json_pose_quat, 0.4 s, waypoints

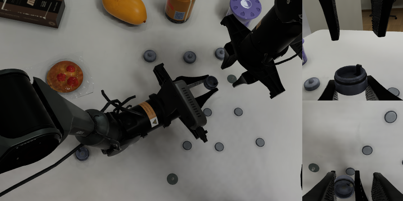R 308 -231 132, 1 12 -99, -87 -48 -7, 34. L 300 -189 84, 51 -85 -11, -86 -51 -6, 25. Camera 3 -6 708, 39 -10 -92, -1 -99 10
{"right": {"position": [0.308, -0.231, 0.132], "rotation": [0.055, -0.861, 0.505, 0.027], "gripper": 0.034}, "left": {"position": [0.300, -0.189, 0.084], "rotation": [0.310, 0.636, -0.386, 0.592], "gripper": 0.025}}

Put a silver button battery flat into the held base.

{"right": {"position": [0.278, -0.276, 0.060], "rotation": [0.002, -0.887, 0.462, 0.004]}, "left": {"position": [0.293, -0.178, 0.117], "rotation": [0.319, 0.621, -0.375, 0.610], "gripper": 0.005}}
